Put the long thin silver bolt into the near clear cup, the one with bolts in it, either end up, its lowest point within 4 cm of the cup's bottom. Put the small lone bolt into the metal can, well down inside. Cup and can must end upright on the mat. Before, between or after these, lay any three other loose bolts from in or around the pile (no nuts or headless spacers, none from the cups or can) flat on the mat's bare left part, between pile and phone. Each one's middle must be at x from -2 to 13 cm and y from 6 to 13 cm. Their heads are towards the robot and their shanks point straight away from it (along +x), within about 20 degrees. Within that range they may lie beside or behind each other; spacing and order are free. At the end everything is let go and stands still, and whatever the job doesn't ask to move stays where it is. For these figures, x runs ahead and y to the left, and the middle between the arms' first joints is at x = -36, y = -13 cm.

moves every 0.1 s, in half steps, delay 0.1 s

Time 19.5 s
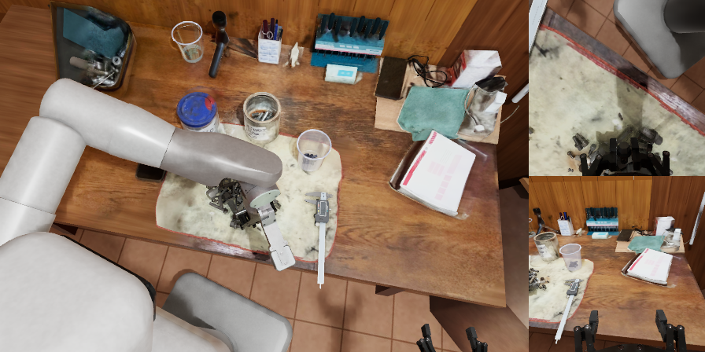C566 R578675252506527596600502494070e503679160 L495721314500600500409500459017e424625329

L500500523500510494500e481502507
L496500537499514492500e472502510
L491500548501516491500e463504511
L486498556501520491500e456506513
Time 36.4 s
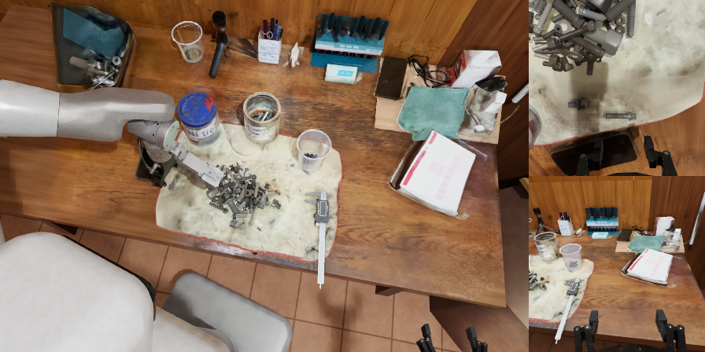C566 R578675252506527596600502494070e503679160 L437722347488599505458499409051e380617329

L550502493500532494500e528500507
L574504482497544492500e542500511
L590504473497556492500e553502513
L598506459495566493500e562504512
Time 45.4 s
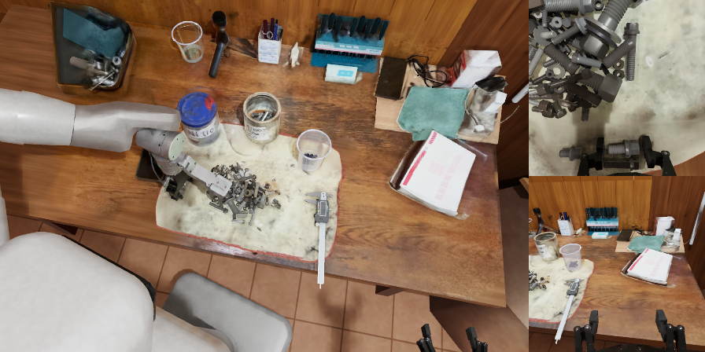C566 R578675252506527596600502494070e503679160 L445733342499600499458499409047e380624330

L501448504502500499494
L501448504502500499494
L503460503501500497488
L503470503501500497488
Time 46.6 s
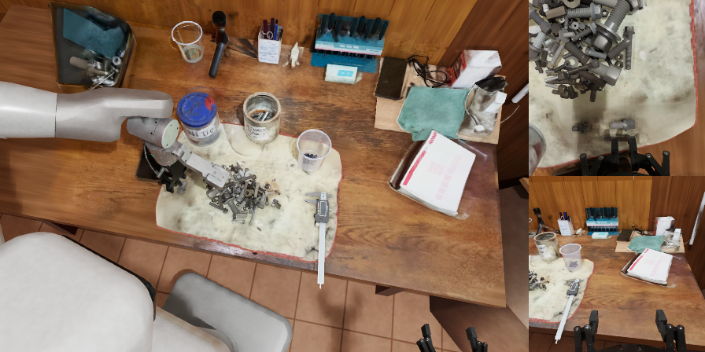C566 R578675252506527596600502494070e503679160 L445722342500600500458500409013e378619328

hold
L504502499501504502500e505500502
L514504497505516502500e519500506
L530506496510532505500e537498510
L545506489513546508500e556498514
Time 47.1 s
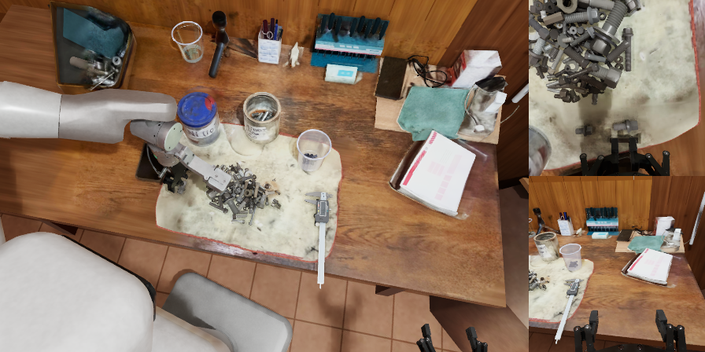C566 R578675252506527596600502494070e503679160 L448722343498600504448503415012e382619329

L558508479517558511500e573500515
L571510473517568513500e585502513
L582510463519576512500e594504509
L588508456522578514500e599506503
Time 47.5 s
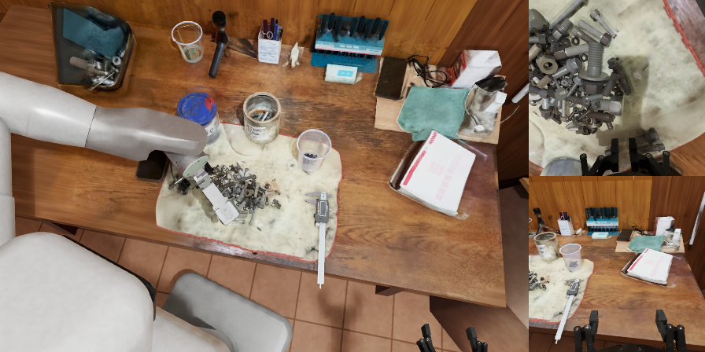C566 R578675252506527596600502494070e503679160 L459723340495598518419506442012e395619331

L592506447522578514500e601510497
L593504440523576511500e597514492
L588502437522570509500e588514486
L581500435520562508500e581514482
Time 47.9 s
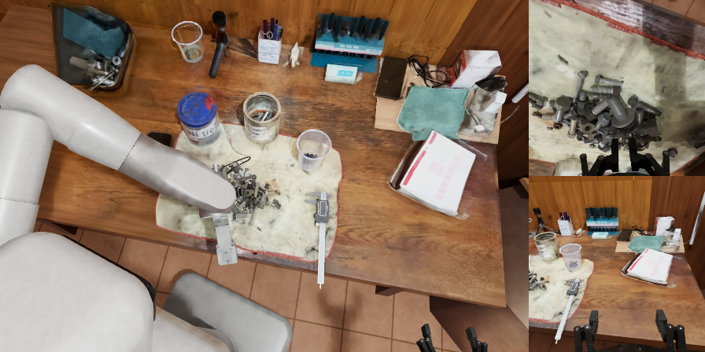C566 R578675252506527596600502494070e503679160 L478723331502593537400504494012e413620331

L569498442517552505500e566512483
L552498450511538502500e548510485
L529500469507522502500e530508489
L512502485503510501500e513504495
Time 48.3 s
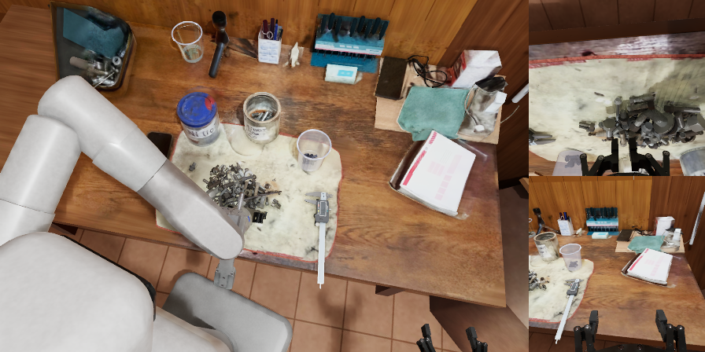C566 R578675252506527596600502494070e503679160 L490723322512589545403500526012e425622328

L502502495
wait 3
L499504498
L499508498
L498514501
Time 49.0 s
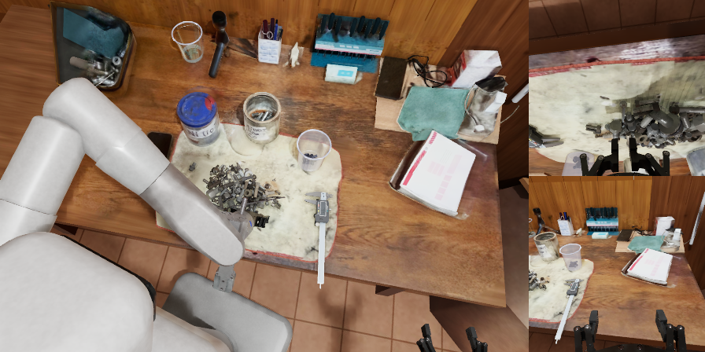C566 R578675252506527596600502494070e503679160 L491723320513588545404500529012e427623327

L498520501e516492492
L498524501e520492491
L498522505
L498524505
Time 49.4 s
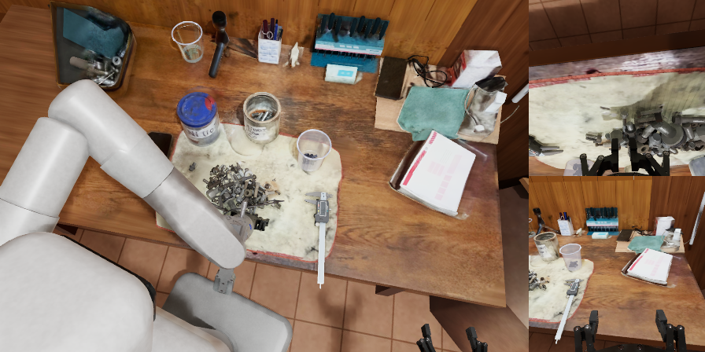C566 R578675252506527596600502494070e503679160 L491727320513588545404500529012e429623326

L498526501
L498526501
L498526501
L499524503
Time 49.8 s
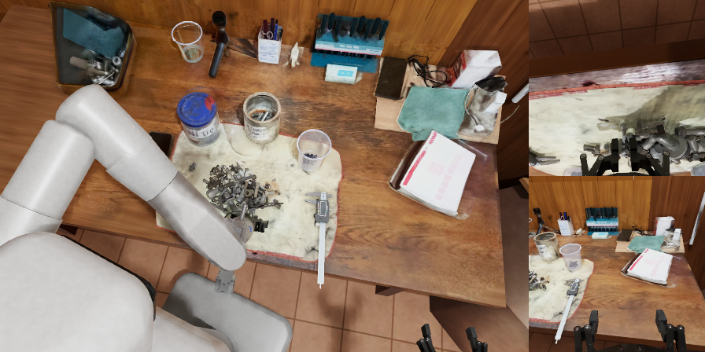C566 R578675252506527596600502494070e503679160 L491732320513588545404500529012e431626326

L499524503
L499518503
L498514501
L501506502502498499495
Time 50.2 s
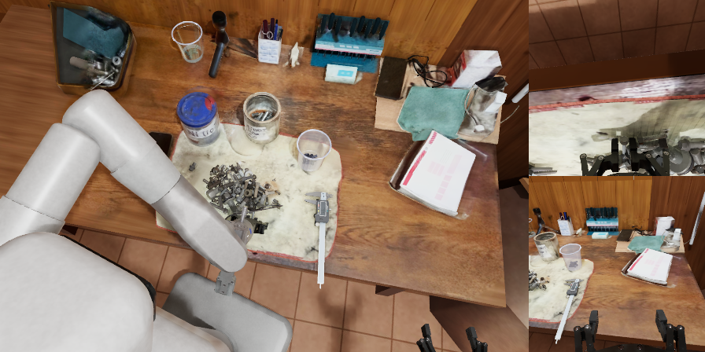C566 R578675252506527596600502494070e503679160 L491736320513588545404500529012e432628326

L501502502500500500495
L501502502500500500495
L499500503500500500495
L499500503500498500495
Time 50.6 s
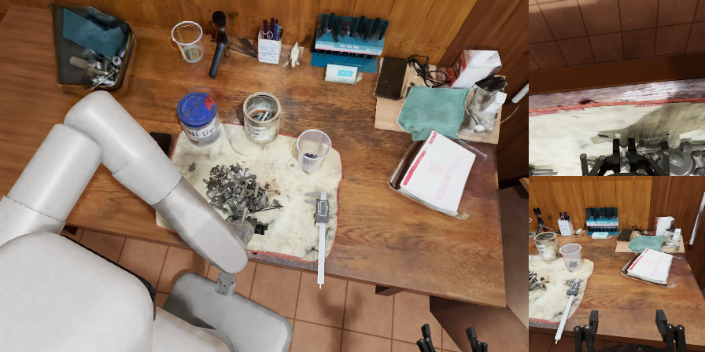C566 R578675252506527596600502494070e503679160 L491736320513588545404500529010e432629326

L497500499500500500506
L496500495
L495498485
L492498477e502510499
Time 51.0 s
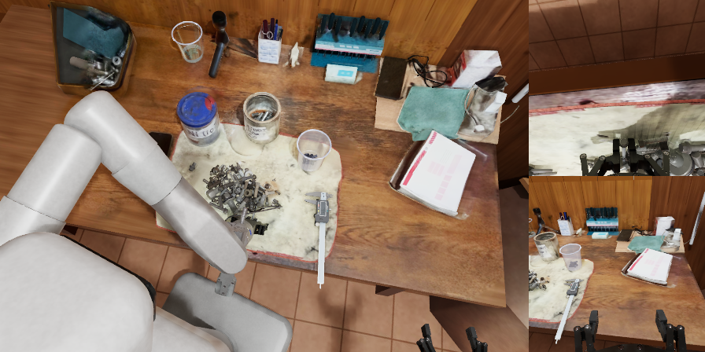C566 R578675252506527596600502494070e503679160 L490736319513588545404500528010e432629326

L493496473e504508499
L494494470
L496476476
L497460480
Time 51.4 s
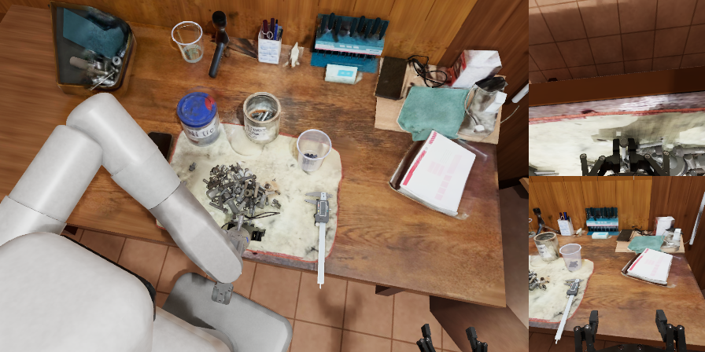C566 R578675252506527596600502494070e503679160 L488734314513588545404499529010e432628326

L500444487
L499436492
L502448495e497450492
L503462497e502456489
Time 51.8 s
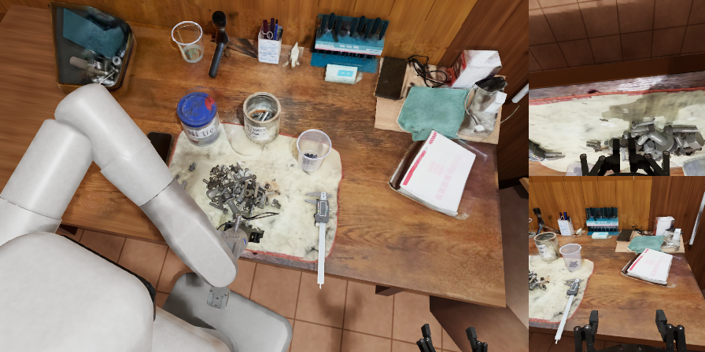C566 R578675252506527596600502494070e503679160 L488725312513589544404499529010e431623325

L503480501
L502492499
hold
hold
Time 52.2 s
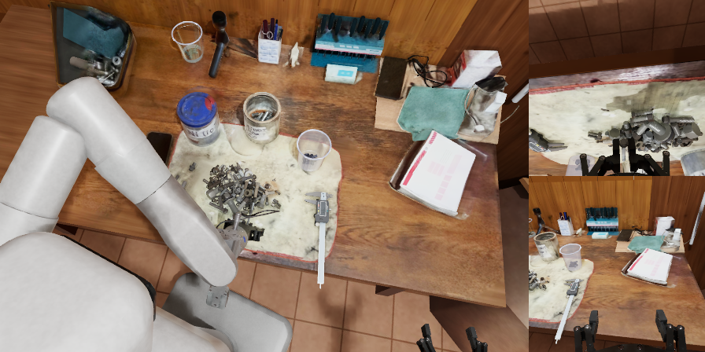C566 R578675252506527596600502494070e503679160 L488722312513588545404500529010e431618324

L508496499499498498500e502500499
L525494500494490494500e501506502
L551488506486478486500e499514504
L575482510479466478500e496524508
L593474518472456474500e494530508
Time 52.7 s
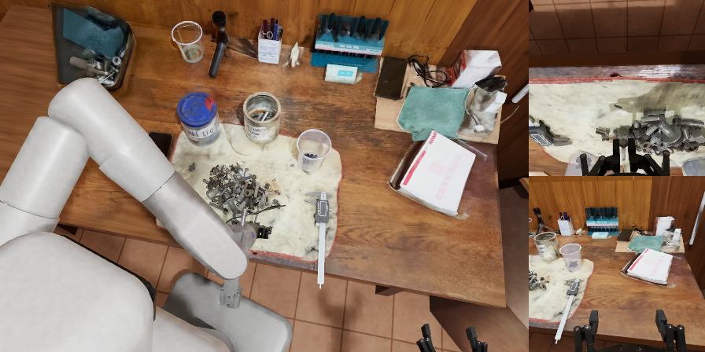C566 R578675252506527596600502494070e503679160 L495720312514590540402507518010e431620325

L605466527466450470500e493536511
L612454541460442465500e489540512
L610446553453436463500e487544511
L604440572450432460500e487546511
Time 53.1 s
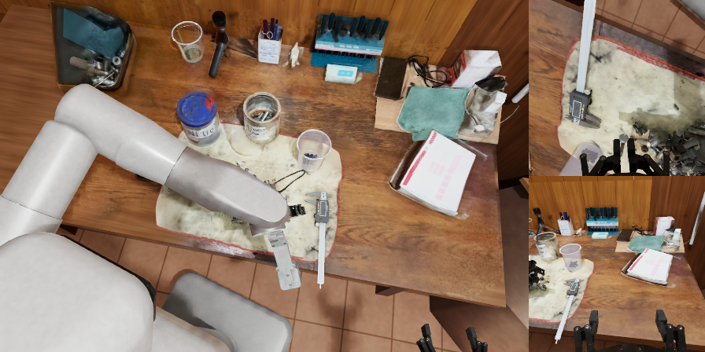C566 R578675252506527596600502494070e503679160 L516713317523595523406528478007e430627327

L591440589446428462506e486546509
L572444604445428464500e486546507
L500500500500500500500
L500500500500500500506
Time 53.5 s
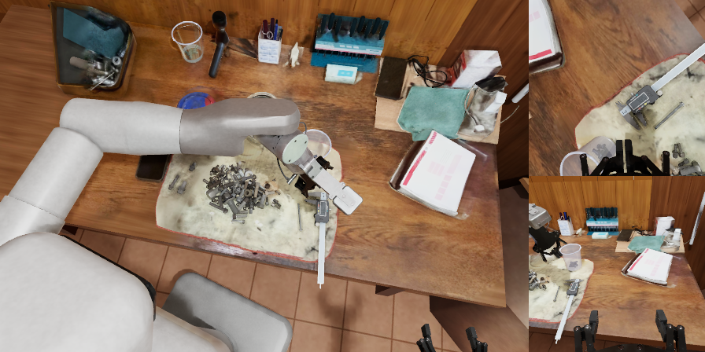C566 R578675252506527596600502494070e503679160 L531702332538592506433532434002e428634328

L513494489488494496500
L513486536494484494500
L500502500498500501506
hold
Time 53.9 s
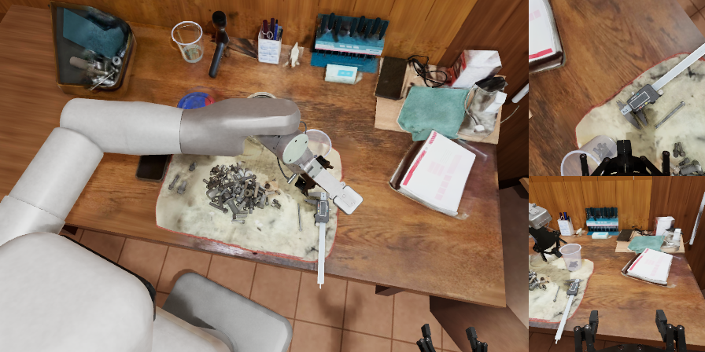C566 R578675252506527596600502494070e503679160 L532702331539592504433531432000e428634328

hold
hold
hold
L488498508500498500500e491496503
L459494534501492504500e468480511
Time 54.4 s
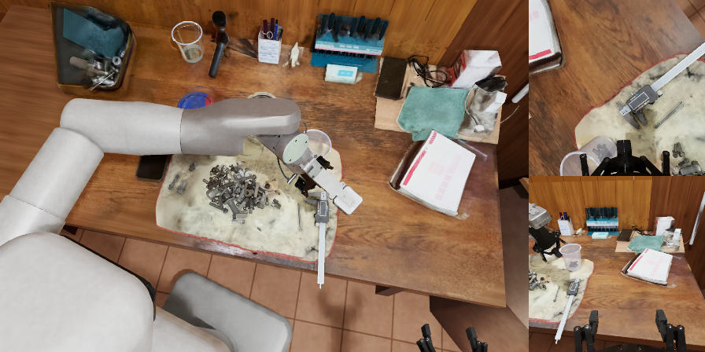C566 R578675252506527596600502494070e503679160 L532702331539592504433531432000e427634328

L414488570505484509500e439456519
L371482596505476513500e408436522
L333476605501470515500e383426516
L308472599498462513500e362422504
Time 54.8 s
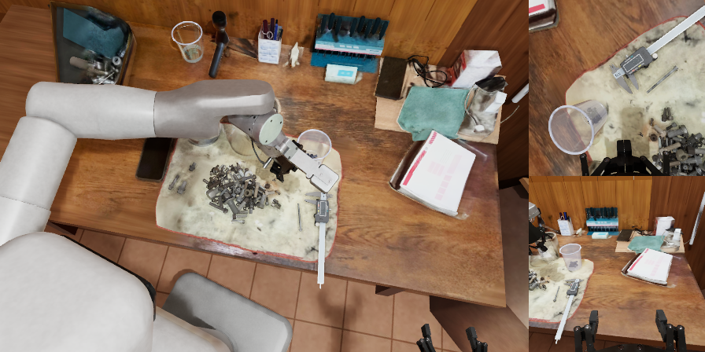C566 R578675252506527596600502494070e503679160 L513700343531595508440526424000e414626331

L296470576493456511500e352426488
L297474544486456507500e348438473
L314478512480458503500e355454460
L344484485476460498500e369470453
